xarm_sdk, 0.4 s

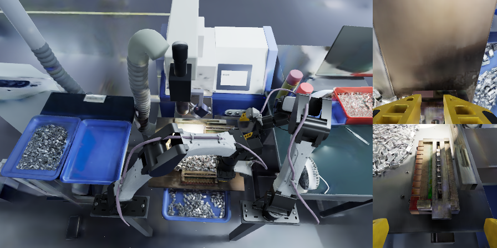R 352 -212 43, 2 86 -51, 100 -2 0, 89. L 134 -108 38, -3 5 -100, -100 1 3, 19. Camera -187 22 871, 55 2 -83, 4 -100 0
right.set_servo_cartesian([351.8, -211.8, 42.9, 179.8, -59.5, 89.0])
right.set_gripper_position(805)
left.set_servo_cartesian([134.4, -108.0, 38.3, 178.3, 3.1, -90.5])
left.set_gripper_position(170)

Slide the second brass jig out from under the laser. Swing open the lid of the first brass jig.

right.set_servo_cartesian([351.9, -211.8, 42.9, 179.6, -59.5, 89.2])
right.set_gripper_position(810)
left.set_servo_cartesian([124.7, -124.3, 21.9, 179.8, 6.9, -91.4])
left.set_gripper_position(104)
